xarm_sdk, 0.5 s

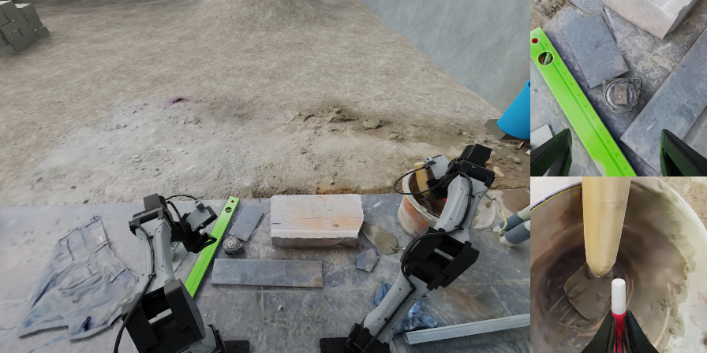R 432 -563 229, 46 -36 -81, 8 -89 45, 8. L 311 237 184, 36 -51 -78, -81 -59 2, 64. Camera -46 44 868, 66 0 -75, -2 -100 -2
right.set_servo_cartesian([432.1, -563.2, 228.8, 151.2, -22.4, 17.1])
right.set_gripper_position(66)
left.set_servo_cartesian([311.2, 236.6, 184.4, 178.9, -38.4, -53.0])
left.set_gripper_position(558)

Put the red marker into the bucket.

right.set_servo_cartesian([445.1, -644.0, 145.4, 168.4, -36.7, -12.3])
right.set_gripper_position(0)
left.set_gripper_position(559)
